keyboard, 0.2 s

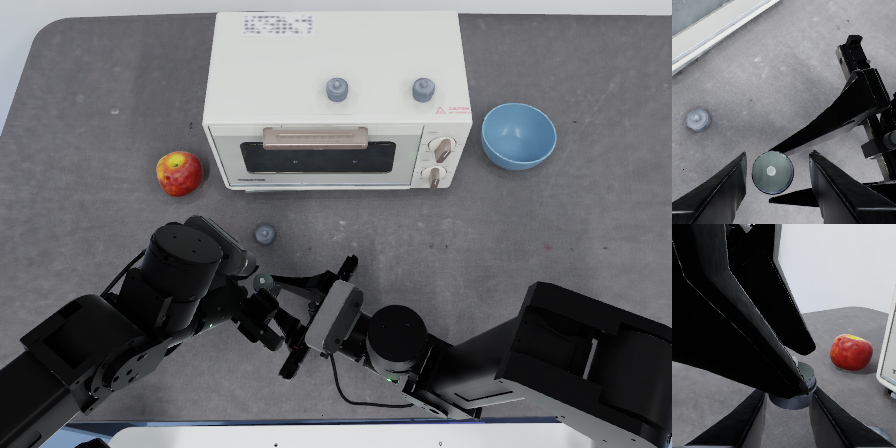R -89 649 225, -87 3 49, 49 -1 87, 25. L -94 620 226, 45 74 50, 74 0 -67, 38. Camera 779, -1 90 44, 100 1 0

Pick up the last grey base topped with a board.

R> x25 L> d1
